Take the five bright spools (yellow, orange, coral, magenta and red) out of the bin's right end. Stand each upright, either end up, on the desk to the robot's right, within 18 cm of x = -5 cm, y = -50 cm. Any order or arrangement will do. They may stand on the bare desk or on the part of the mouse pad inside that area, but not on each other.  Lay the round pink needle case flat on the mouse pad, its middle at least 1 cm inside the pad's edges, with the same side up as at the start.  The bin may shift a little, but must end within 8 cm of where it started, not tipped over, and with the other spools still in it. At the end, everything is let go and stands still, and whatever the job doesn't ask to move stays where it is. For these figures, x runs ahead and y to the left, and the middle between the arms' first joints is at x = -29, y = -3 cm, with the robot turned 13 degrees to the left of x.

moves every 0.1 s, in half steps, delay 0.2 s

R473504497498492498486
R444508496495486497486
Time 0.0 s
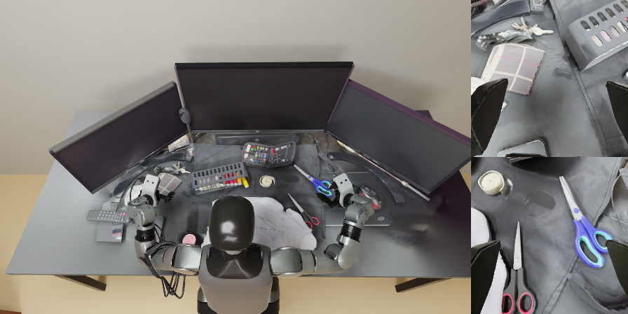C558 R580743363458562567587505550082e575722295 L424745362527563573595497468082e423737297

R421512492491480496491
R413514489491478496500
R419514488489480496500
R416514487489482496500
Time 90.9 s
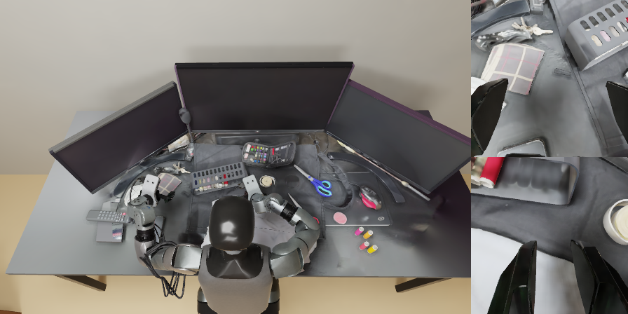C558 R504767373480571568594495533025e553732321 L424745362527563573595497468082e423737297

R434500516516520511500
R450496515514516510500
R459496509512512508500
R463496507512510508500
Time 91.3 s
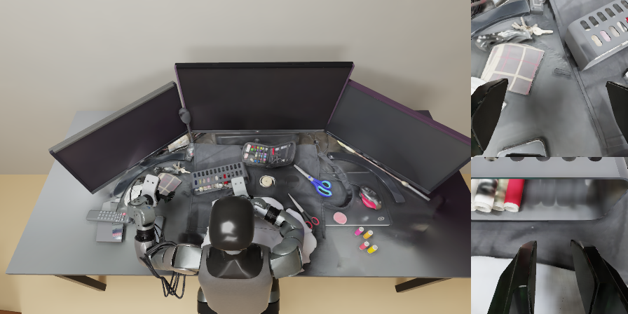C558 R494771375487565575598496520025e542737322 L424745362527563573595497468082e423737297

R462494505512508508500
R466494502510506508500
R470492501508504509500
R470490501508502509500
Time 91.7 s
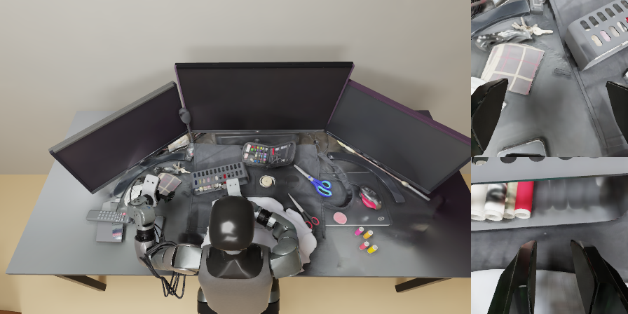C558 R490773376491562578599496514025e536739321 L424745362527563573595497468082e423737297

R470490501508502509500
R467490500508502509500
R469490499506502509500
R475486498505500507500
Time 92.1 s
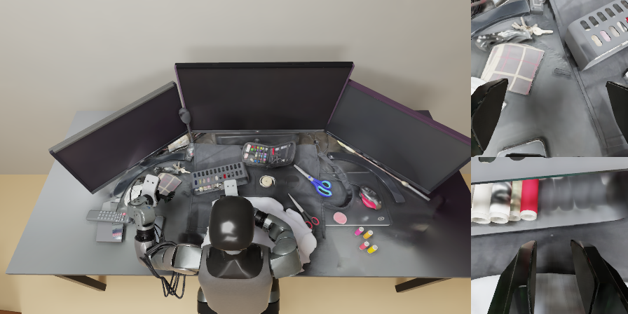C558 R488774376494560580599496511025e533740321 L424745362527563573595497468082e423737297

R480484500503498508500
R479482498503496508500
R479482498503496508500
R479482498503496508500
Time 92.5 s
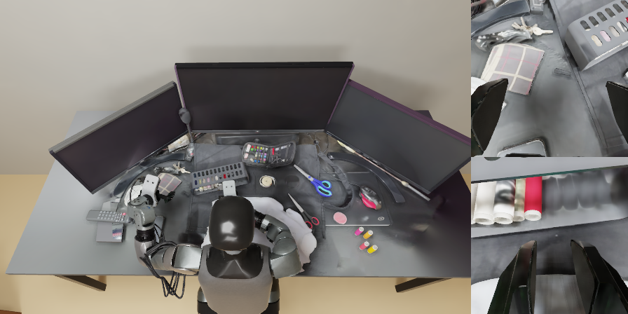C558 R488775376495560580599496510025e532741321 L424745362527563573595497468082e423737297

R479482498503496508500
R484484499503498508500
R490488502
R494492501
R498498500
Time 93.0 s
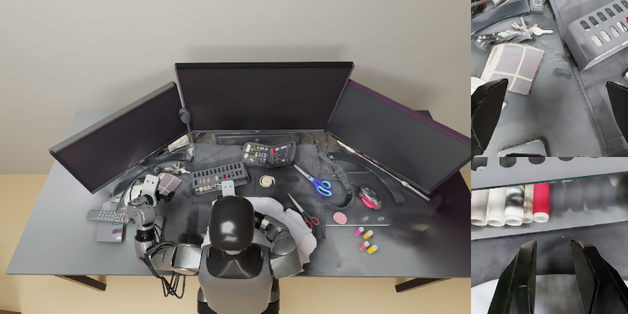C558 R486773376492559581599499511025e531741320 L424745362527563573595497468082e423737297

hold
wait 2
R495506529
R490512559
R492518570
